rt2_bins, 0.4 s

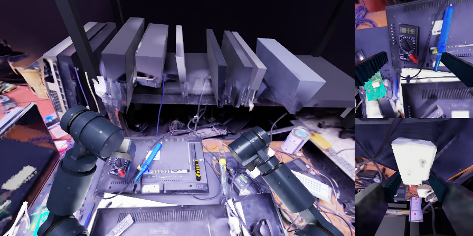R 544 -346 45, 19 -32 -93, 86 51 0, 45. L 506 224 192, 33 5 -94, -8 -99 -8, 88. Base. Camera 151 -1 719, 73 1 -68, 0 -100 -1

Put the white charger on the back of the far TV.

0 128 128 144 127 128 128 157 128 128 128 128 128 128 10 128 128 128
